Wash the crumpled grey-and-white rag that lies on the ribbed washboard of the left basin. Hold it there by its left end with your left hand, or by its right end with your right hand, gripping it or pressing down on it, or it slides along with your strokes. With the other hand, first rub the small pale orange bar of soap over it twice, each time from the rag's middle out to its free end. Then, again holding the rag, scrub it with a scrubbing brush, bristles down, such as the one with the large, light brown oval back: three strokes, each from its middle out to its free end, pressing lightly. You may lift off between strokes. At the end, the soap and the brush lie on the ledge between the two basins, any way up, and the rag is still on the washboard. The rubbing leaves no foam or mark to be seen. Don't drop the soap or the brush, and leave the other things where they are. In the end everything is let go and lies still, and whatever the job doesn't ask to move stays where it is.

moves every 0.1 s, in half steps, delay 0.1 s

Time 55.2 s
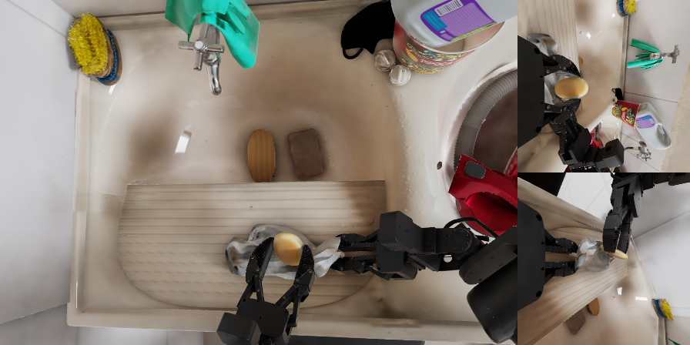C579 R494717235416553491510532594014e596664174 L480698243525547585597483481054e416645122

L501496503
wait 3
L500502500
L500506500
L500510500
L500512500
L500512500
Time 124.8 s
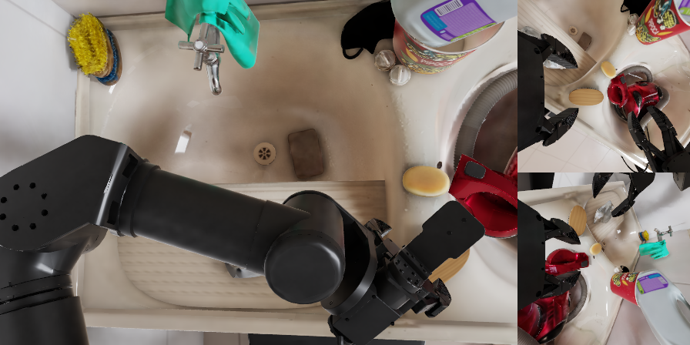C579 R575683257439566543564510576067e609643146 L528683238530595512566488426094e429608253

hold
hold
hold
hold
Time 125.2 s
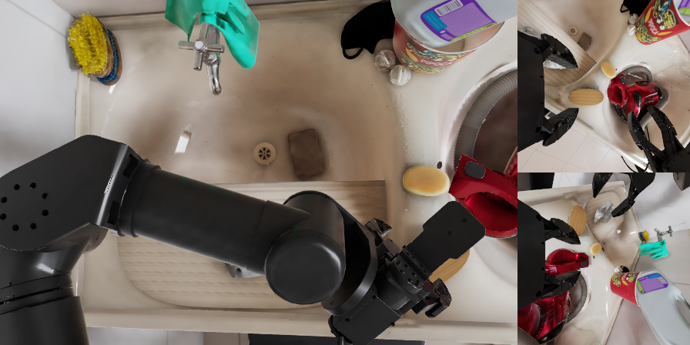C579 R575683257439566543564510576067e609643146 L528683238530595512566488426094e429608253

hold
hold
hold
hold
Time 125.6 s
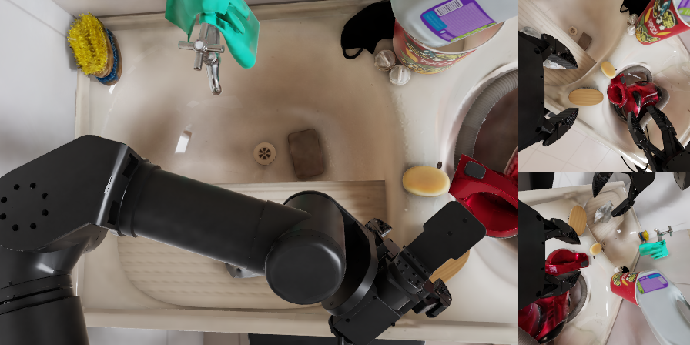C579 R575683257439566543564510576067e609643146 L528683238530595512566488426094e429608253

hold
hold
hold
hold
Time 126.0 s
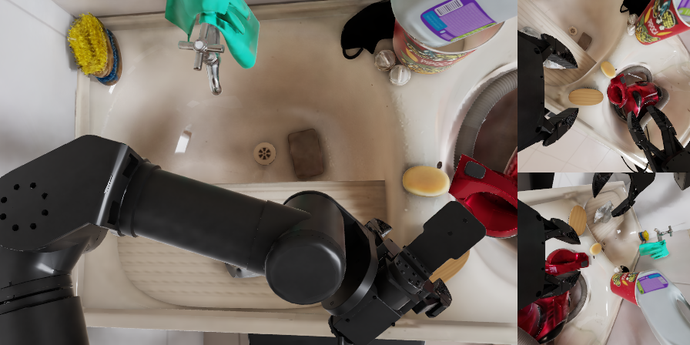C579 R575683257439566543564510576067e609643146 L528683238530595512566488426094e429608253

done
